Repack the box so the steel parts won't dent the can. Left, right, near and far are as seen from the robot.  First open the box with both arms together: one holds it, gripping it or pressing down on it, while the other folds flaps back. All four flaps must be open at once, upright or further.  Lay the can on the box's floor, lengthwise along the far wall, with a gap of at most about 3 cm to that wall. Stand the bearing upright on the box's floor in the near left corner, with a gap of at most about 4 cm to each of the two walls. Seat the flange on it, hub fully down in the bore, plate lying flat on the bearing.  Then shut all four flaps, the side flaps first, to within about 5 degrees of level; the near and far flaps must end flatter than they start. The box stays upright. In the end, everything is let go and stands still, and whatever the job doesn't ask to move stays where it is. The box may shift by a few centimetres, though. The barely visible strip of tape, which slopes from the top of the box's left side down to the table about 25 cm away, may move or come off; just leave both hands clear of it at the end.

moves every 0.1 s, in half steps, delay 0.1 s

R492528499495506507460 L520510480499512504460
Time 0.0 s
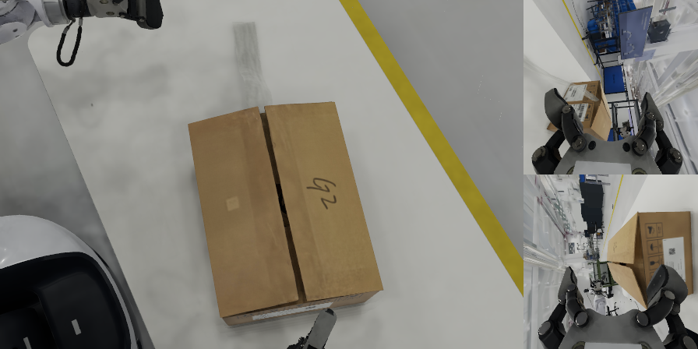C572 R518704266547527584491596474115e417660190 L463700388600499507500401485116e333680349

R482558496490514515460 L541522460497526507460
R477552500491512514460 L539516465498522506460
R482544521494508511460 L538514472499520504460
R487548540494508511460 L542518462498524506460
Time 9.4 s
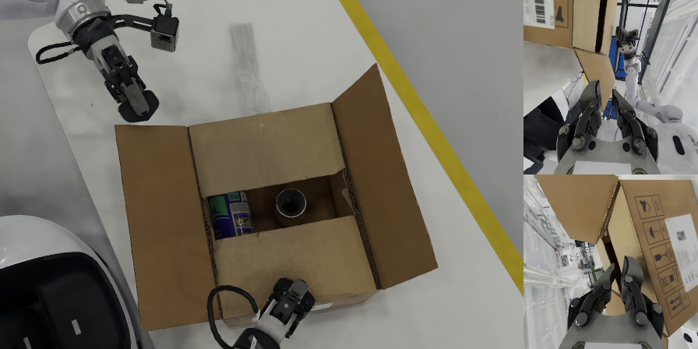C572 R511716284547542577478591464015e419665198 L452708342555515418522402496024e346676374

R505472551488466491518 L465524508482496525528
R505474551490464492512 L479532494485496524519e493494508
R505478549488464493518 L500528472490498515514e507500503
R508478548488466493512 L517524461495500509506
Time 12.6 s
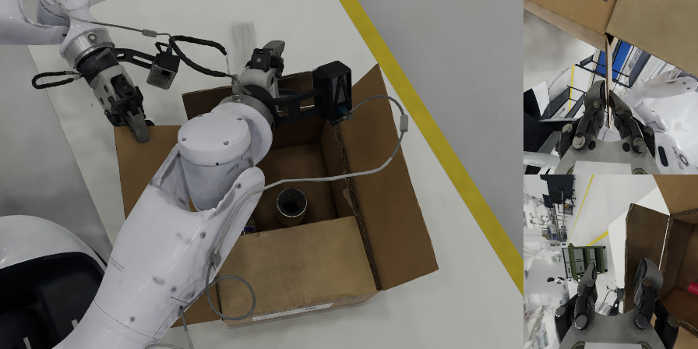C572 R504693356531550581510583445064e444666239 L454715332555515418538408508002e348678371

R486514567503514491500
R488526566503514491500
R485534563503512493500
R497522518487502495508
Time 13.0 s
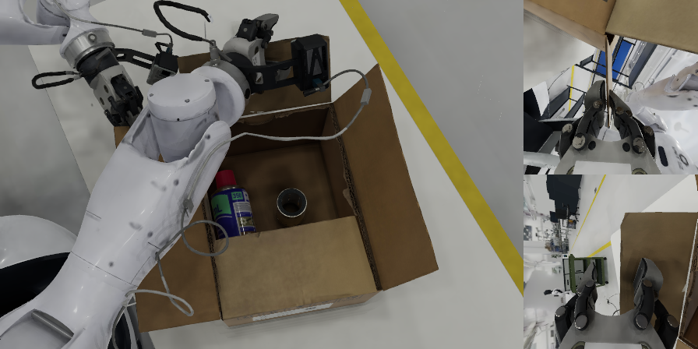C572 R502699370545545577510583445064e440665251 L454715332555515418538408508002e348678371

R511512476468492499508
R529500457465488498512
R528496459467488498508
R529502455465488498512
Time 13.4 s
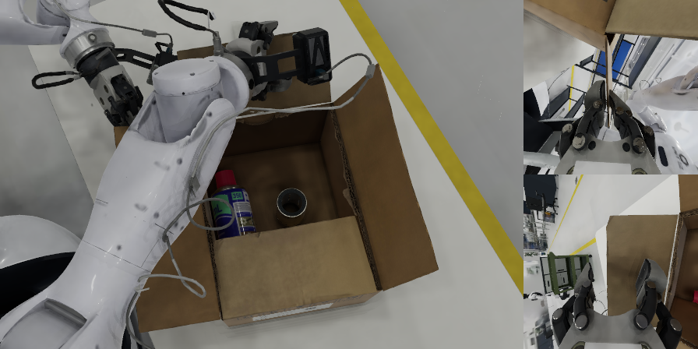C572 R504703364540562568513569429075e445662252 L454715332555515418538408508002e348678371

R527506455465488498508
R530516449463488497512
R528524447463488497508
R527530444465488498513
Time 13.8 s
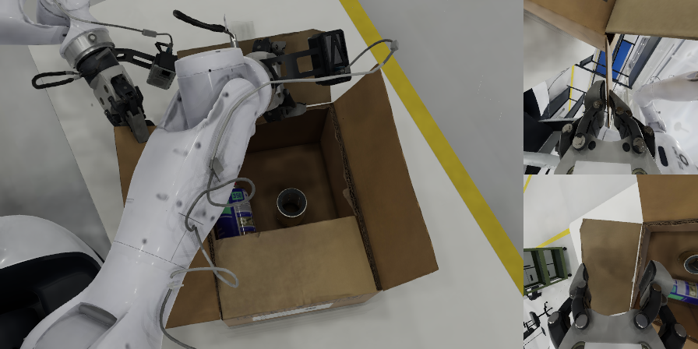C572 R508707352534580550522545413091e457655251 L454715332555515418538408508002e348678371

R525536443468490499509
R520526458477494498506
R520526458477494498510
R518534451472490500509
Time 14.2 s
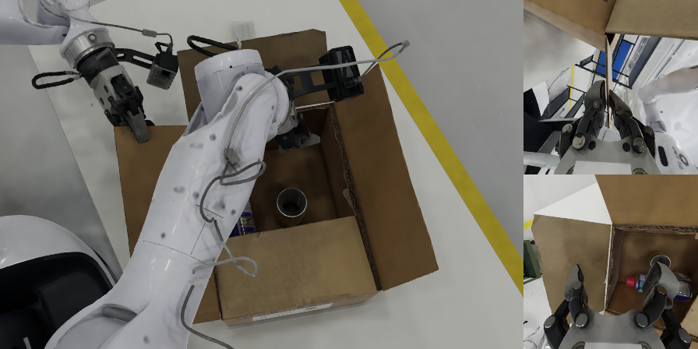C572 R512714342531588535527527408103e463650250 L454715332555515418538408508002e348678371

R520530456477492500506
R517534461481494499507
R509546459479494499506e494502511
R505542463483496500500e491506512
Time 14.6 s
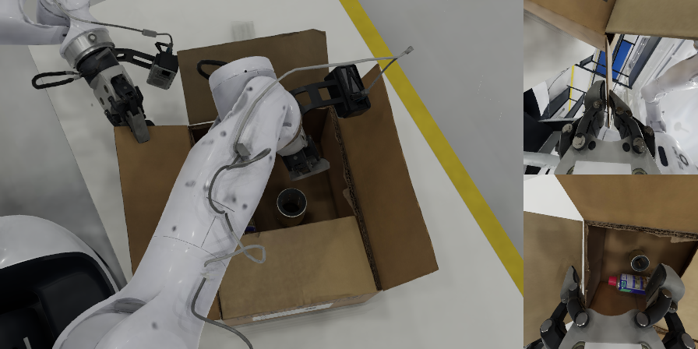C572 R516723332531593521532510406113e465647252 L454715332555515418538408508002e348678371

R491550479492498504500
R490560481
R482570479
R488546487
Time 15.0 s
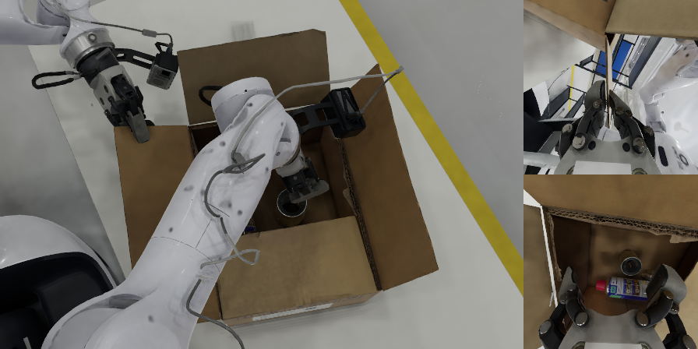C572 R514734327530594518533507406114e462650252 L454715332555515418538408508002e348678371

R494530470
R501526451
R502524456
R509480482
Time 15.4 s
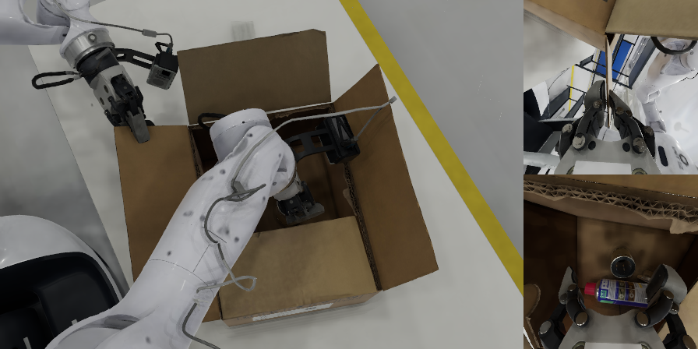C572 R514740319529594517533506406114e462652247 L454715332555515418538408508002e348678371

R517440500
R526424499
R525426490
R521426484e518486468
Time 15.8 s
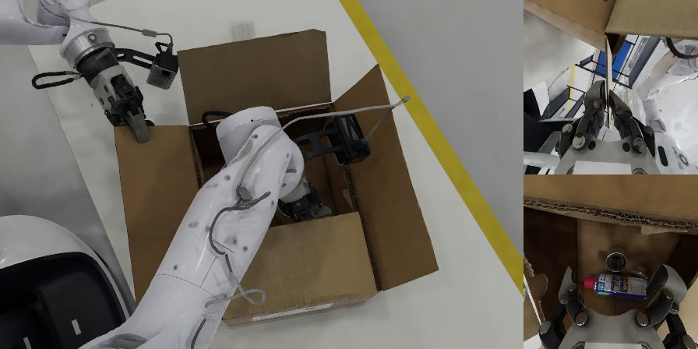C572 R516728318529594517533507406114e465650242 L454715332555515418537408508002e348678371

R518428481e514488467
R511432476
R511434466503498497500
R513434464504496495500
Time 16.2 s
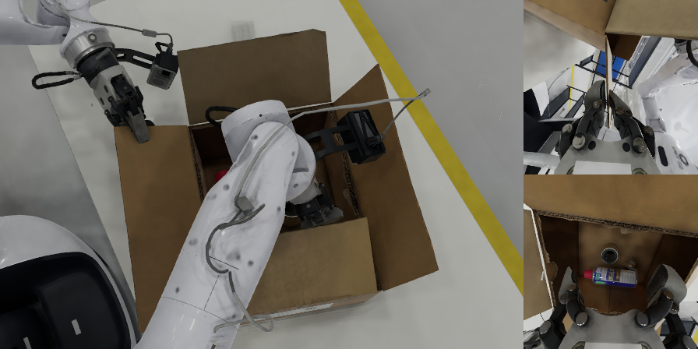C572 R519715313529594518534507406114e468647233 L454715332555515418537408508002e348678371

R510446455506494496500
R509454446509494493500
R508464437509494493500e479508420
R506478432511492493500e469512418
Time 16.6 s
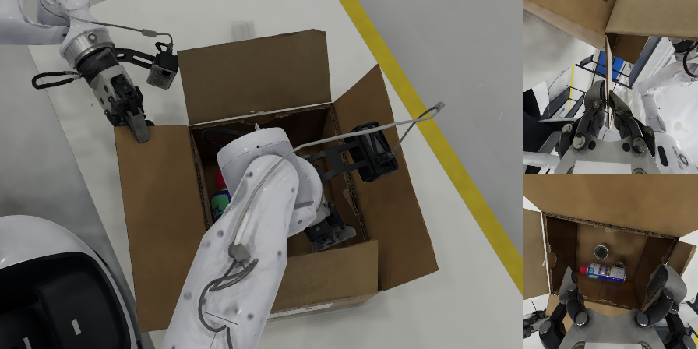C572 R521705303533591524539510408114e468645218 L454715332555515418537408508002e348678371

R505490429512492496500
R504496431510492495500
R503496456506496496500
R501504464505496498500
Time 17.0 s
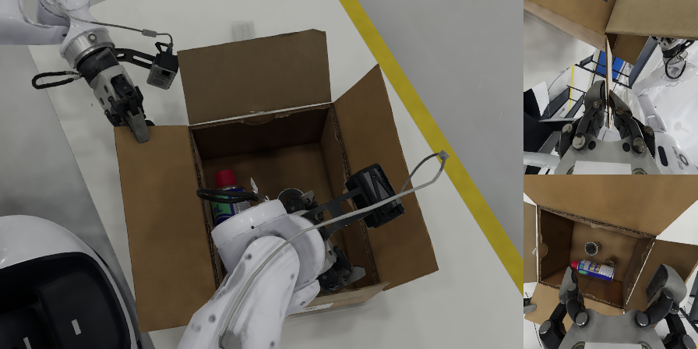C572 R522704292534588532544515411114e463646205 L454715332555515418537408508002e348678371

R501506468507494498500
R502510465507496498500
R501506475507496498500
R499506478
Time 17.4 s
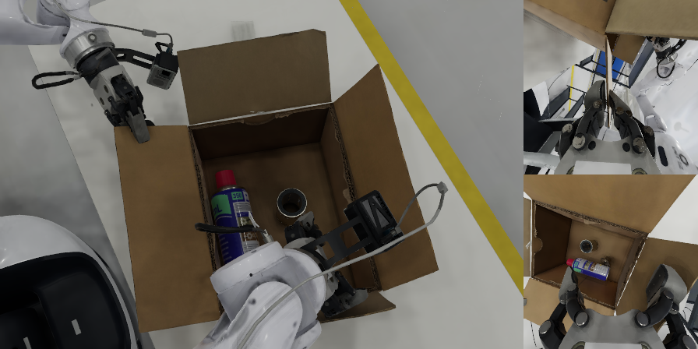C572 R522706285535586538548519414114e459645198 L454715332555515418537408508002e348678371

R500504483503498499500
R501502485504496500500
R501502485
R502502484503498499500
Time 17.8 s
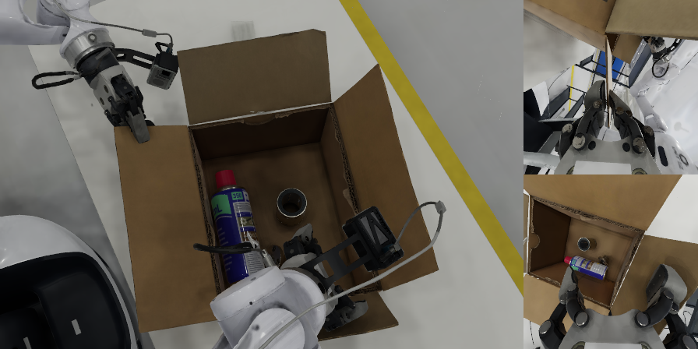C572 R522707282534585540549520415114e457644194 L454715332555515418537408508002e348678371

R500502487
R501500492
hold
R501496503
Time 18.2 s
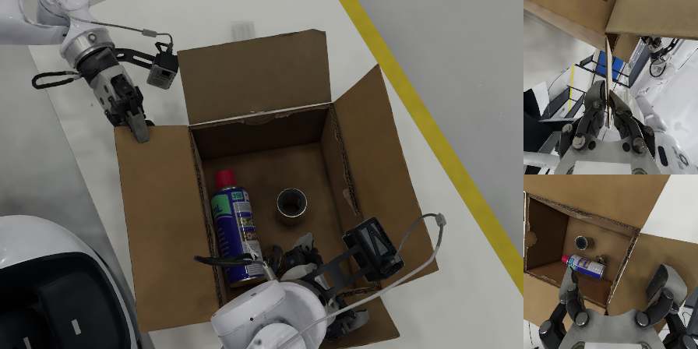C572 R523707280534585541550521416114e456644193 L454715332555515418537408508002e348678371

R499496502
R499496502
hold
hold
hold
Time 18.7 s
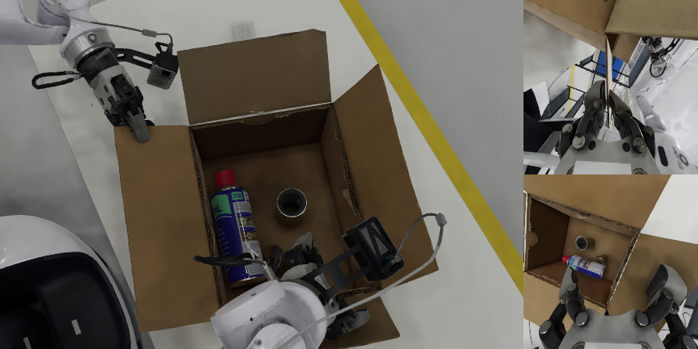C572 R523707280534584541550521416114e456644193 L454715332555515418537408508002e348678371

R495500519512508509500 L500500500500500500540
R487504540523516517500 L500500500500500500540
R484508548527518521500 L489498519502500501535
R483508547526518522500 L479496535502500501515
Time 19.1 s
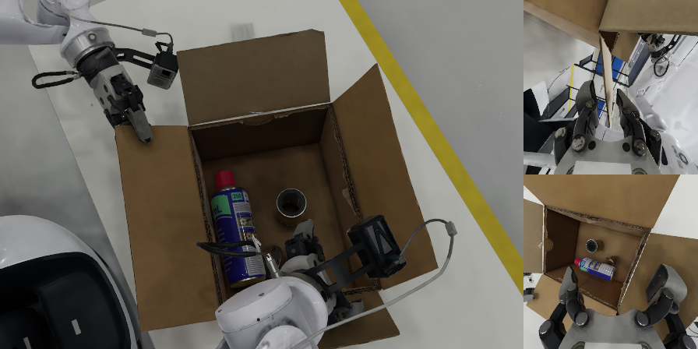C572 R520707287530582550540537416114e454648196 L453714333555514417537407508042e347677372

R484508548526520522495 L474498546501498503505
R484508548527520521495 L474498542
R484508548527518521494 L487494542504498501500
R484508548526518522500 L501490543506496500500
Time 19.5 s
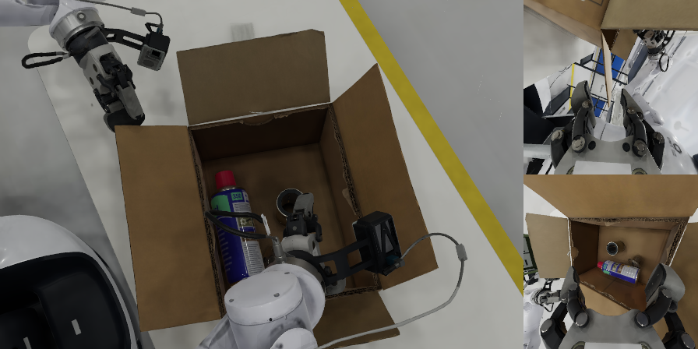C572 R517708297525575561522557421109e450655201 L450712341555515418537407507047e345675375

R484508548526520522500 L512486543507494498493
R484508548526520522500 L516484544507494498493
R483510547526518522500 L518486543507494498491
R483508547526518522500 L521484546507494498494e507486526
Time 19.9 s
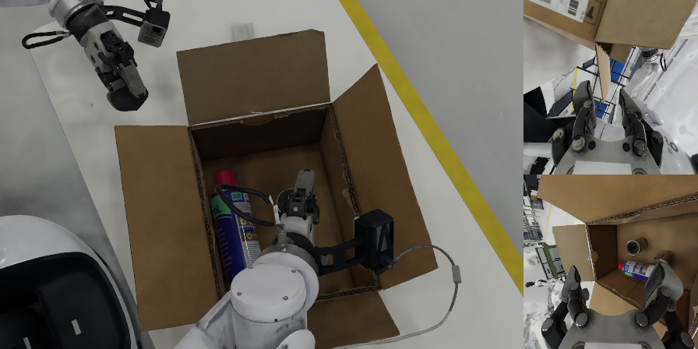C572 R514709308523566572501573432107e445662208 L452709349558518421535406505039e345673378

R483508547525520524494 L521484546507494498492e509484527
R483508545523520524494 L520486544509494499494
R482510542519518522493 L521488542509494499493
R483512539517518523500 L524488543509492499495
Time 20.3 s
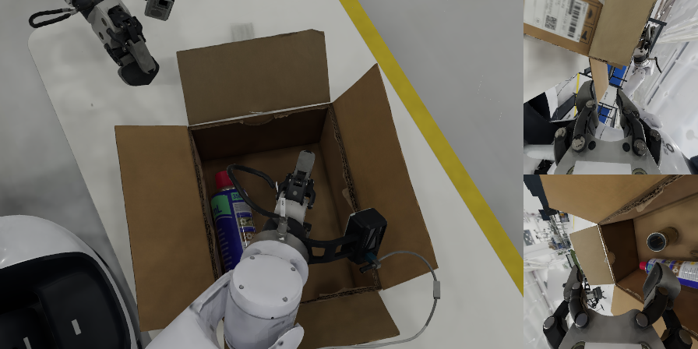C572 R510710317524557579481582447101e438667216 L457705358561520424533406501029e347671382

R484512532512520524500 L526488544509492499493
R483512528508520524500 L524488543508494496495
R482512525502518524500 L527490542508492496493
R486514520497516525500 L528494538509492499495
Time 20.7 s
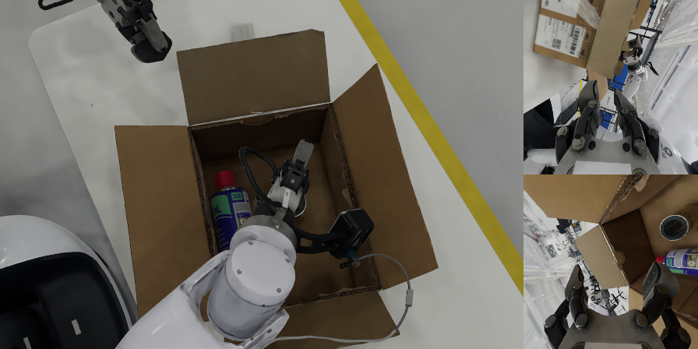C572 R507712323525557578459580455099e433670224 L462702366566523428531405498021e350670384

R486514516493516525493 L532498533509492499494
R487512512490516526493 L536500530510492497500
R486510510486516527494 L537504527510494497495
R490512505481514527500 L538504525509494499500
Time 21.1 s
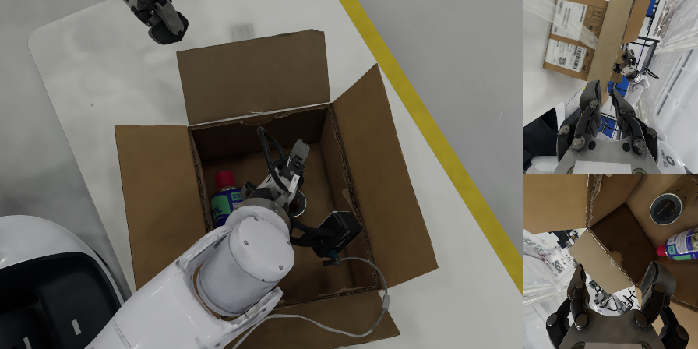C572 R504716324522568569439565455092e434670229 L469701372569526433529405493015e355670385

R490510505481514527500 L542508524509492499500
R490520492475512527500 L544512520510492497500
R483528487469514531495e603450474 L544514519510492497500
R483530487467514532495e590452499 L544514519510492497500
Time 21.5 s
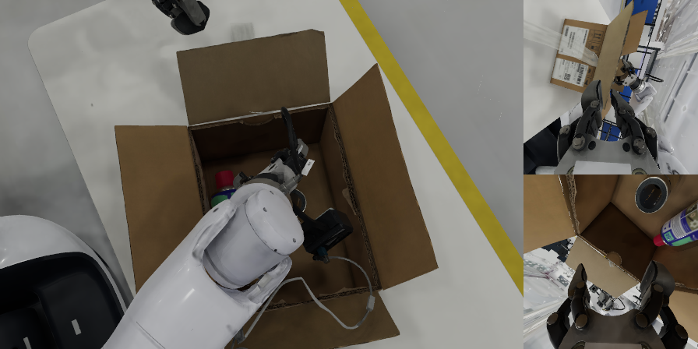C572 R501718326515578561424549456090e444666229 L478703376573529439527405488013e361670385

R481534493467518532495e562466527 L547514517508492496495
R483534500471520527500e531482550 L547514517507492498495
R477538521478518519500 L547514517509492499500
R469546531480522518500 L547514517510492497500
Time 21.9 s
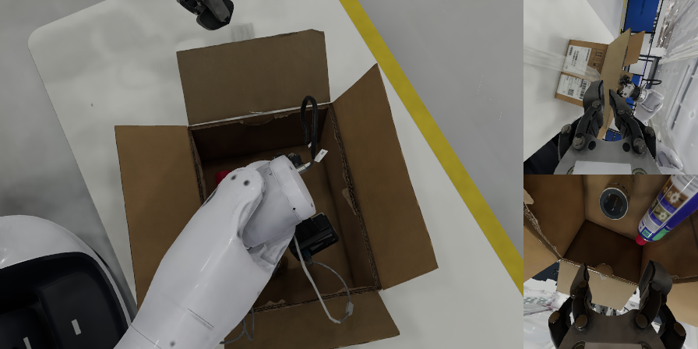C572 R498725325506591542411523461085e452661235 L487705380577531445526405483006e368670384

R465548538483524517500 L541514515510492497500
R467544537486520514500e508486554 L534512513507492498500
R474538531488516510500e514482542 L528510510506494500500
R492522510491506501500 L515508506
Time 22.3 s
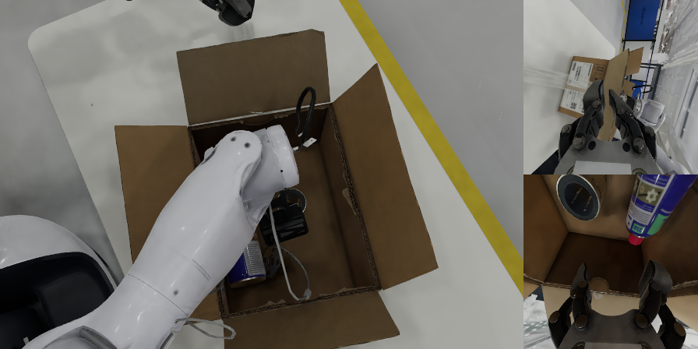C572 R491735332502595531404510474085e451661247 L495707383581532450525405479006e374670383

R489516513495506502500 L513506505503498499494
R488520515494508504500 L514510507503498499494
R486520516494508504500 L513510505502498501500
R491514514495506502500e507486522 L511508504504496501500
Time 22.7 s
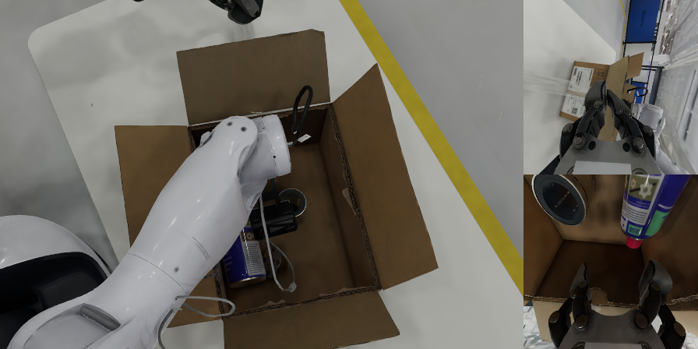C572 R489739334501596527402507479085e452659252 L497707384581532451524405478000e376669382

R492512510495504502500e511486517 L509508503
R497510507496504500500 L507508503
R493510508496504500500 L507506505
R490510509497504503500 L507506503502498501500
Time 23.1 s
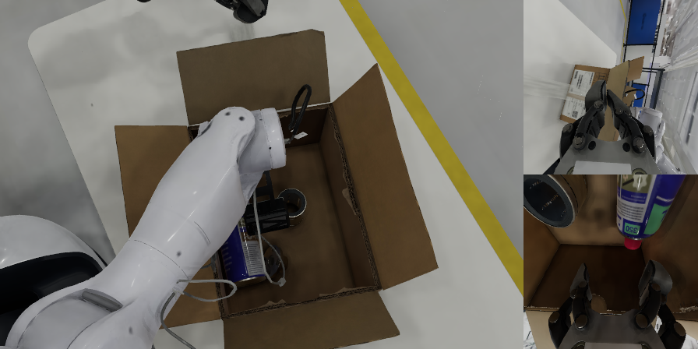C572 R488741336501597524402505483085e452657255 L499708385582533453525406477000e378669382

R493510508497504503500 L506508502
R498506506 L504508501
R500500504 L501506503
L500504500
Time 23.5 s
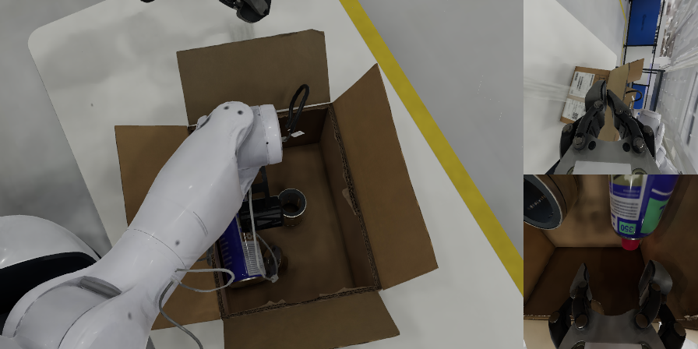C572 R487743337499597523401503485085e452656258 L500708385582533454524406477000e379668382

L498506499
L498506499
L498506499
L498504499
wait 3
R492526505
R486554510
